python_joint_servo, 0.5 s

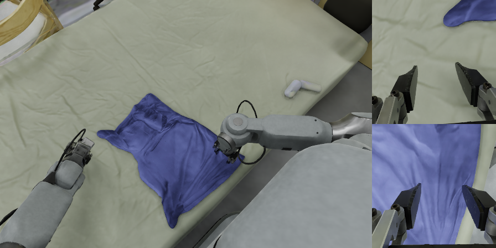R joints -69 37 3 121 133 36 81, 254 -254 97, 1 2 -100, -100 -8 -1, 51. L joints -13 -58 87 -72 -50 20 -3, 660 126 111, 59 -21 -78, -79 -34 -51, 45. Camera 118 65 1093, 31 -29 -91, -68 -73 0
right.servo_j([-1.201, 0.652, 0.047, 2.109, 2.325, 0.635, 1.422])
right.gripper.move(0.051)
left.servo_j([-0.226, -1.015, 1.521, -1.259, -0.881, 0.345, -0.046])
left.gripper.move(0.045)

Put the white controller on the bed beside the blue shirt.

right.servo_j([-1.145, 0.526, 0.068, 2.032, 2.400, 0.577, 1.404])
right.gripper.move(0.058)
left.servo_j([-0.173, -0.848, 1.427, -1.367, -0.953, 0.299, -0.080])
left.gripper.move(0.046)
